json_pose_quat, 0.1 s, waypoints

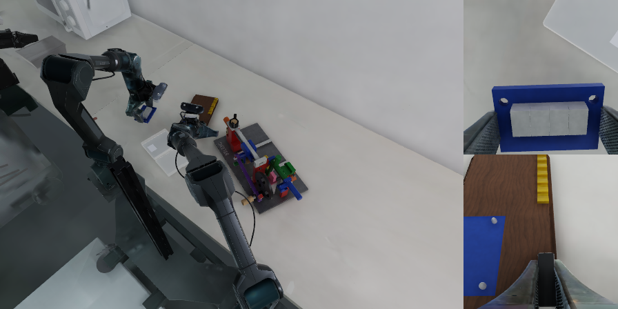R 333 227 42, 70 32 -64, 44 -90 3, 11. L 218 401 90, 0 -1 -100, -90 -44 0, 76. Camera -153 -356 907, 44 39 -81, 67 -75 0
{"right": {"position": [0.333, 0.227, 0.042], "rotation": [0.082, -0.879, -0.214, -0.418], "gripper": 0.011}, "left": {"position": [0.218, 0.401, 0.090], "rotation": [0.004, 0.849, -0.528, 0.002], "gripper": 0.076}}

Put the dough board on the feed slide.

{"right": {"position": [0.334, 0.234, 0.048], "rotation": [0.097, -0.875, -0.198, -0.431], "gripper": 0.000}, "left": {"position": [0.217, 0.401, 0.091], "rotation": [0.003, 0.849, -0.528, 0.002], "gripper": 0.065}}
